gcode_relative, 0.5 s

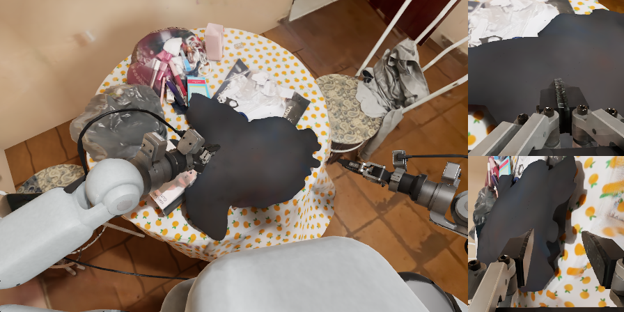R 316 -304 85, 61 64 -47, -3 -58 -81, 47. L 394 39 134, 44 -63 -64, -77 -63 9, 0. Camera 99 36 782, 38 -5 -92, -14 -99 0

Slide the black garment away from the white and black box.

T1 G91 G1 X1.3 Y14.5 Z-13.7 A3.6 B3.4 C-0.1 S46.1
T2 G91 G1 X-0.9 Y-33.2 Z-17.6 A0.9 B2.5 C-2.5 S0.0
